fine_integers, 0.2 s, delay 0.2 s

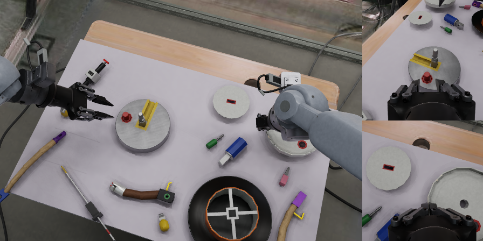R 588 -67 41, 25 8 -97, 31 -95 1, 3. L 484 334 88, 29 -62 -73, -91 -41 -1, 34. Camera 156 30 983, 37 12 -92, 32 -95 0
58753,-6680,4134,-30411,-4924,-4007,270,48364,33408,8789,21894,-14170,8703,3357

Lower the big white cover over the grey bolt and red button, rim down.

58706,-6595,5088,-30382,-4970,-4041,0,48335,33418,8777,21876,-14172,8711,3400
